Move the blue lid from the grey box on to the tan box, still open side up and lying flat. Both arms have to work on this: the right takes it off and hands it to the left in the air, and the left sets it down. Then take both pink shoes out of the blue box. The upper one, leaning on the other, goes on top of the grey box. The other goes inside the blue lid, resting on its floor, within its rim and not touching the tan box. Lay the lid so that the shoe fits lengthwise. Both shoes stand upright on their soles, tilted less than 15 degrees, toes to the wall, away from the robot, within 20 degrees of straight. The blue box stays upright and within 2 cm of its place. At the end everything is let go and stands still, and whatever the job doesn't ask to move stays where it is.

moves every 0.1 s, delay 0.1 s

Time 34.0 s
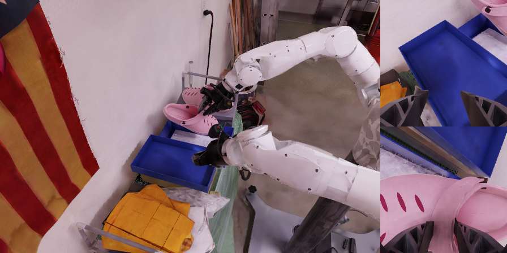C544 R514668446441581501420441489023e627598461 L509657381450570550582520554042e608604307

R513488495507482499490 L510490507496516507500
R513488496507482499490 L509490507496516508500
R512488496507483500490e511492509 L510491507496516507500
R512488496506483500490e511493510 L510491507496517506500
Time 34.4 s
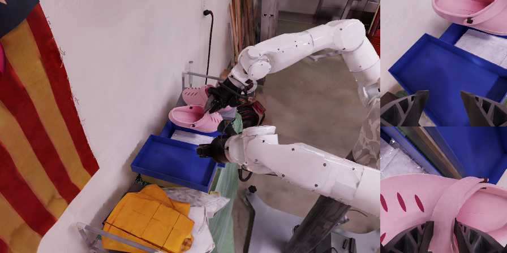C544 R519663443442581493426444463023e632593463 L513654385456569558590531531042e609603306

R513488492505483500490 L509490507496517507500
R513487494506483500490 L509490507496516507500
R513488494507482500490 L510490508496516507500
R512488494507483500490 L509490508496516508500
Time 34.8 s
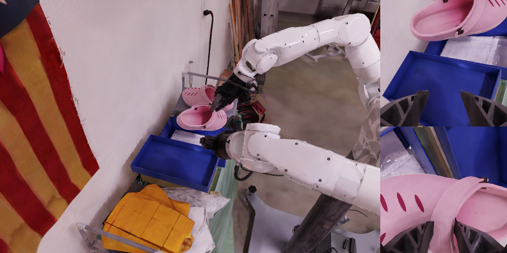C544 R525658440446583485438448441023e636591465 L518650387465569564591541506042e609602307

R512488493506483500490 L510490508495516508500
R512487493506483500490 L510491508495517507500
R511488495506484500490 L510490508496517507500
R509489495505485500490 L509492507496516507500
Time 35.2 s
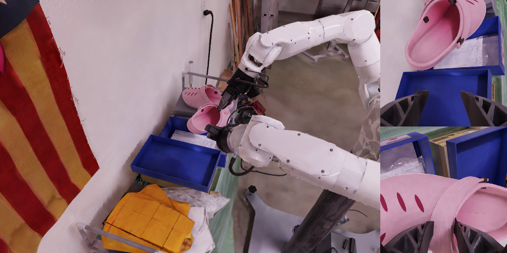C544 R531654437451585479455455423023e639589466 L522646391474569567585550481042e609601309

R505493498503491500490 L509492507496515506500
R502496500502497501490 L507493506496513505500
R501498501502498501490 L505495505497510505500
L503498504498505503500
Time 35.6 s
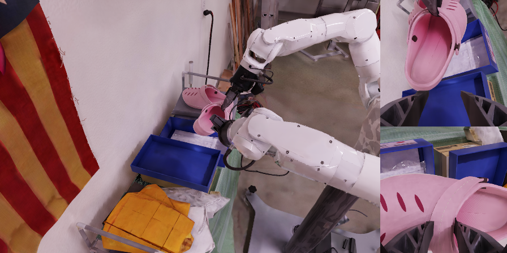C544 R533651435453585476464457417023e640588467 L526643393482571568574555462042e608600311

L504498504498505502500
L505496504498508503500
L505495504498508503500
Re498503505 L504496504498508503500
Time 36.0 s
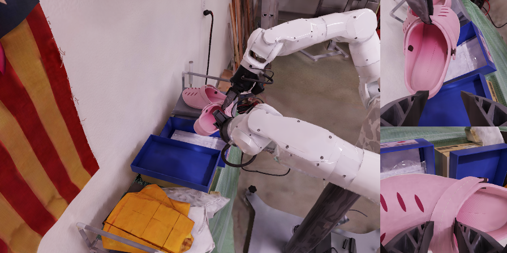C544 R533651435453585477465458416023e640588467 L528642394485572568568557454042e607600312

Re498503505 L503498503498506503500
hold
hold
hold
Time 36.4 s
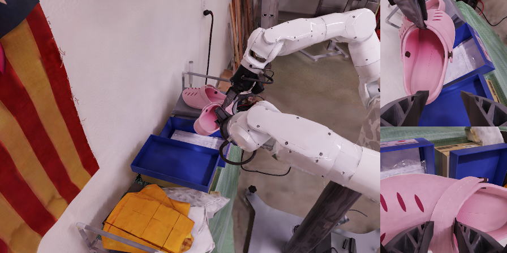C544 R533651435453585477465458416023e640588468 L529641395487573567564558449042e606599313

hold
hold
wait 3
L499505506500499499500
L499511512
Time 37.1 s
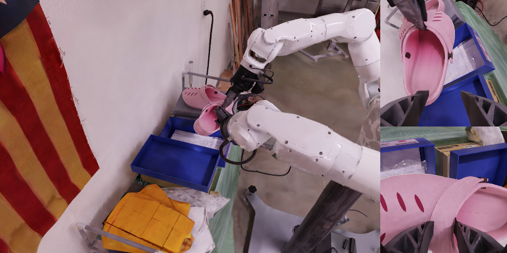C544 R533651436453585477465458416023e640588468 L529642395487573567564558449042e606599314

L498520520499499499500
L497525525498499498500
L499522522
L498522520
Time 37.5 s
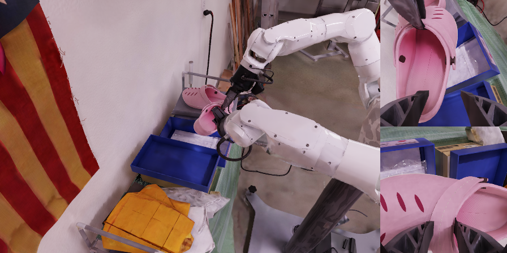C544 R533651436453585477465458416023e640588468 L528649403488574566565557449042e603599318

L497523521499498499500
L498524519
L498520518
L498512509500500500460
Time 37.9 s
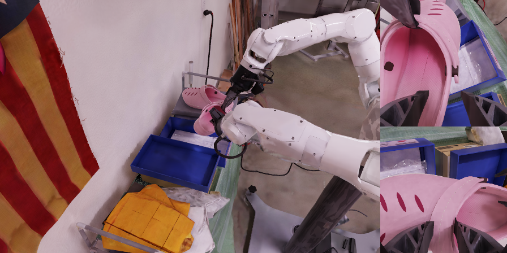C544 R533651436453585477465458416023e640588468 L527657411487575565566556450042e600599323

L499505503500500500460
L499501500500500500473
L499501499500500500493
L499501499500500500494
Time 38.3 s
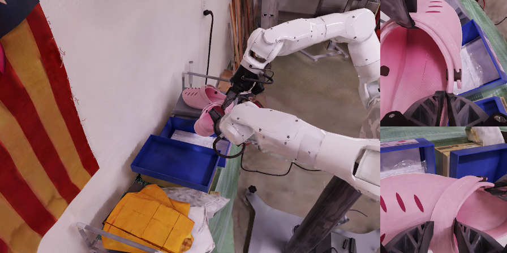C544 R533651435453585477465458416023e640588468 L526659413487575565566556449007e598599325

L499500499500499500494
L499500499500499500494
hold
R500499500500500500533
R501498501500500500533
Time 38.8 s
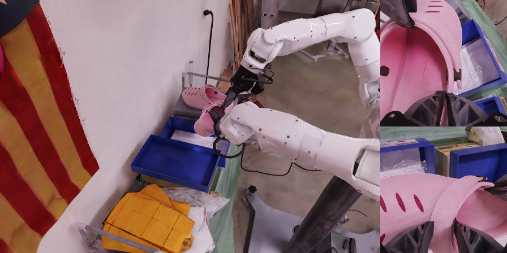C544 R533651436453585477465458416026e640588468 L526659413487575565566556449007e598599325

R507488504500500500527
R513479506500500499509
R519475510499500500534 L499499501501498499494
R522477514499500500533e522495518 L498500500501495499494
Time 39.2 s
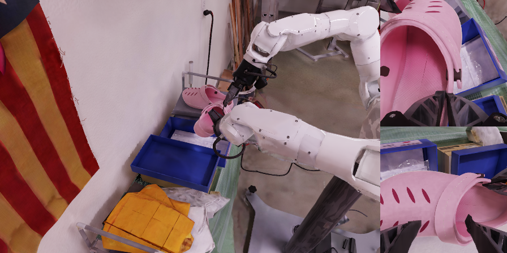C544 R536646438453586477465459416061e644587470 L526659413487575565567555450007e598599324

R522480517499500499520e521497520 L498501500501494499494
R522483517 L498502499502492498494
R524486520 L496502499502489498494
R526488523 L496502498502488498494
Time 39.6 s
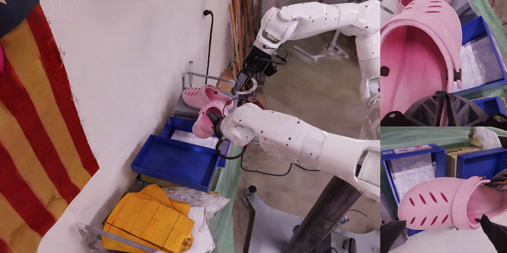C544 R545638446454585477464458416087e652585476 L525660412481574565573555459007e599599323

R517493515 L499501499502493499494
R514495512 L497502499502490498494
R516495514e514506517 L493504498503483497494
R511495511e509507515 L494504498503481497494
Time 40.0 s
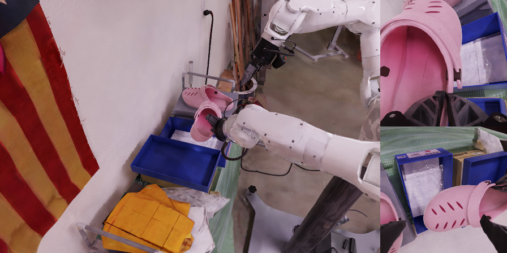C544 R552635453454586477464458417087e659585481 L523661412472572563580554473007e601598322

R504498500 L495504498503481496494
R501502498 L495504498503482496494
R501502499 L495504499503482497494
R501502499 L495504499503482497494
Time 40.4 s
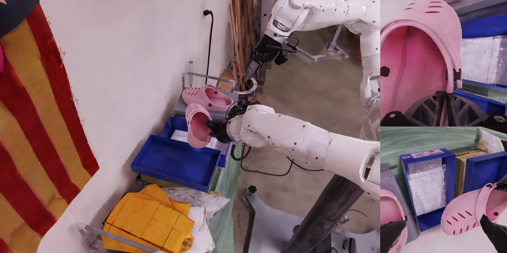C544 R554633455453585477464458417087e661586485 L519663410458571556586550500007e602598321

R501502499 L495504499503482497494
Re498505506 L495505500503482497494
Re498506507 L496506500503482496494
L496507500503482496494
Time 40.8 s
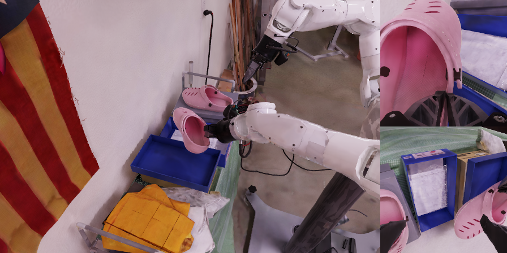C544 R554634455454586477464458416087e661587486 L516664409446571546584546528007e601598322

L495507500503482497494
L496507500502482497494
L496506500502482496494
L495505501503483497494
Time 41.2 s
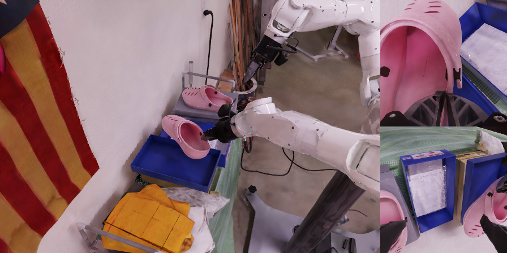C544 R554634455454586476465458417087e661587486 L514666408439572533575540553007e599598326

L493505500503482497494
Re498505506 L494506500502482497494
Re498506506 L493505501502482497494
L494505501503483497494
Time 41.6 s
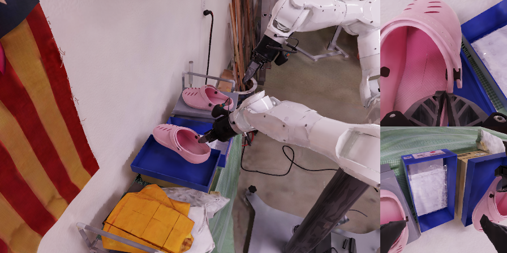C544 R554634455454586477464458416087e660588487 L511668406435574519559534574007e596597333

L494504501502484498494
L496503501501490498494
L496503502502490498494
L494503500502485498494
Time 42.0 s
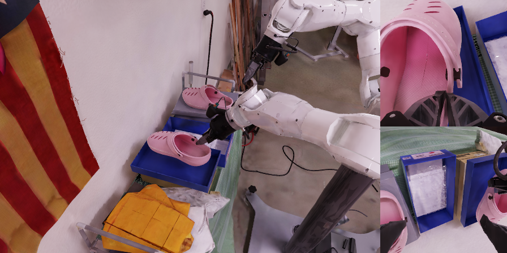C544 R554634455454586476465458417087e660589488 L509670406435576508543529585007e594597340

L495503502501489499494
Re498505505 L498501503500496500494
Re498504505 L500501502
Le498503498
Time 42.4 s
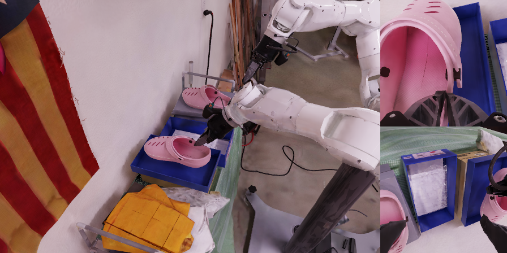C544 R554634455454586477464458416087e660589488 L507671405435576500532527591007e593598345

Le498503497
hold
hold
hold
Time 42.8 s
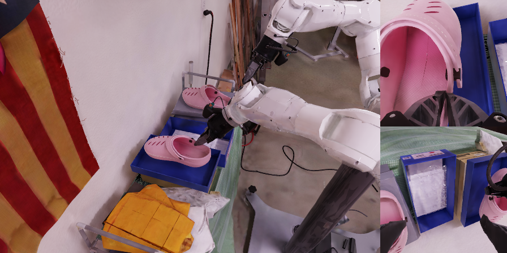C544 R554634455454586476465458417087e660590489 L507671406435576500532527591007e593598345

hold
hold
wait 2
L500506499500501500494
L499512499
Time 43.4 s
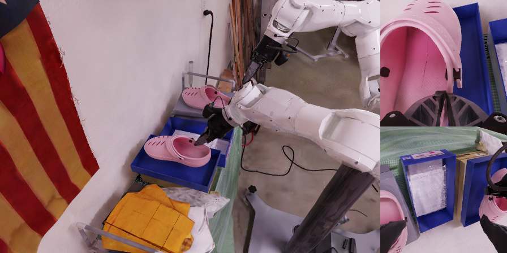C544 R554634455454586476465458417087e660590489 L507671406435576500533527591007e592599345

L499524499499502499494
L499531498497503499494
L501529498498502499494
L501523500
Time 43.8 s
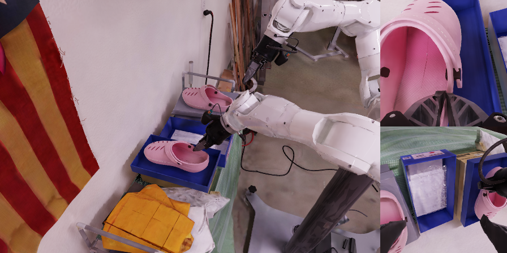C544 R554634455454586476465458417087e660590489 L506679405435576501535529589007e590602345

L501514501
L502510500
L501504501499500500530
L501502501499500500530
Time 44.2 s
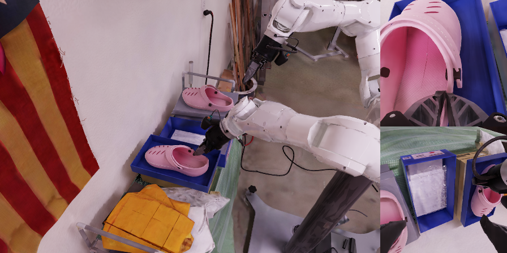C544 R554634455454586477465458417087e660590489 L506684405435576501535529589010e589603346

L506495501500500499522
L512490500500500499505
L519477500
L525468500
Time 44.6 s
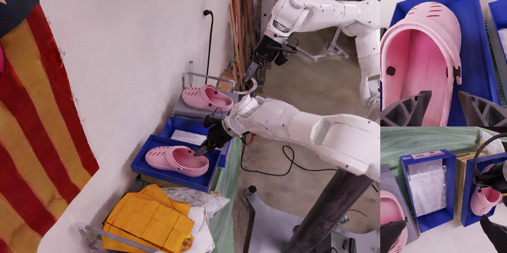C544 R554634455454586477465458417087e660590489 L509681405436577500535530589036e591601345

L525457499501501500540
L523452497501501500540e518484480
L520447495501500501538e518486481
L519447496501500501519
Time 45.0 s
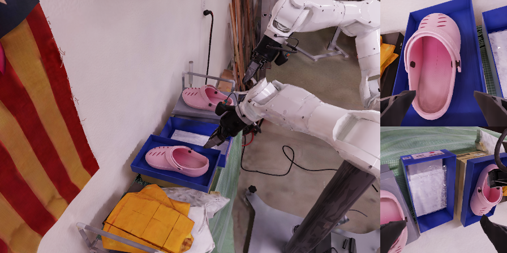C544 R554634455454586477465458417087e660590489 L519664404436577500536530589075e597594339

L511467498500501501507
L503488500
hold
hold
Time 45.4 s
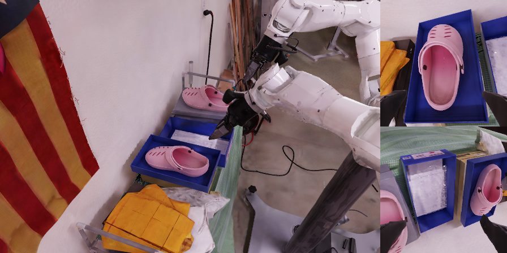C544 R554634455454586477465458417087e660590489 L522653403435576501536530588087e602591336

hold
hold
hold
hold
